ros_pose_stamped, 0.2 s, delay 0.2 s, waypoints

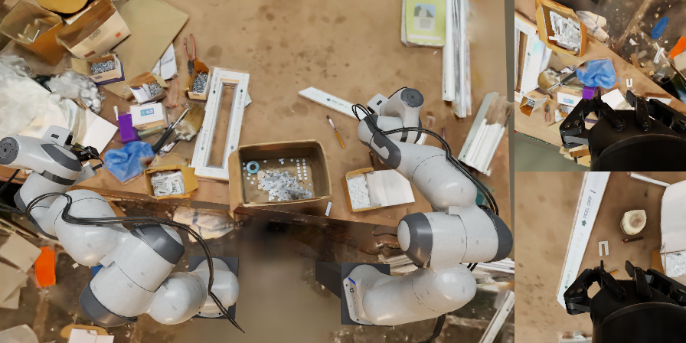R 598 -309 119, 2 -1 -100, -100 3 -2, 54. L 402 746 257, 17 0 -99, -46 88 -8, 61. Camera 174 135 1285, 20 1 -98, 4 -100 0
right_pose: {position: {x: 0.5977, y: -0.3091, z: 0.1189}, orientation: {x: -0.697, y: 0.717, z: -0.012, w: 0.004}}
right_gripper: {position: 0.0538}
left_pose: {position: {x: 0.4015, y: 0.7459, z: 0.2566}, orientation: {x: -0.240, y: 0.967, z: -0.020, w: 0.083}}
left_gripper: {position: 0.0611}

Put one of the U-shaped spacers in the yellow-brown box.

right_pose: {position: {x: 0.6141, y: -0.3067, z: 0.0633}, orientation: {x: -0.726, y: 0.687, z: 0.003, w: 0.001}}
right_gripper: {position: 0.0546}
left_pose: {position: {x: 0.4165, y: 0.8134, z: 0.2119}, orientation: {x: -0.279, y: 0.959, z: -0.013, w: 0.049}}
left_gripper: {position: 0.0544}
